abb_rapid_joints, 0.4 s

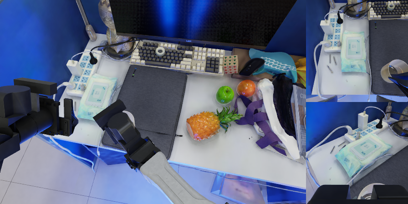R joints 52 129 100 -1 0 0, 386 183 102, 54 68 -48, 78 -62 0, 6. L joints 0 74 72 -44 0 0, 334 304 220, 71 0 -71, 0 -100 1, 73. Camera 159 -20 763, 47 12 -88, 20 -98 -2
T_ROB_R: MoveAbsJ [51.7,128.6,100.4,-0.8,0.0,0.2], vmax, fine, tool0;
T_ROB_R: g_MoveTo 5.9;
T_ROB_L: MoveAbsJ [0.1,73.7,72.5,-43.7,0.1,-0.1], vmax, fine, tool0;
T_ROB_L: g_MoveTo 72.8;

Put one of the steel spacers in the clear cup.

T_ROB_R: MoveAbsJ [51.6,128.2,100.6,-1.8,-0.1,-0.1], vmax, fine, tool0;
T_ROB_R: g_MoveTo 39.9;
T_ROB_L: MoveAbsJ [3.9,77.9,65.2,-31.1,-4.8,-5.0], vmax, fine, tool0;
T_ROB_L: g_MoveTo 24.2;
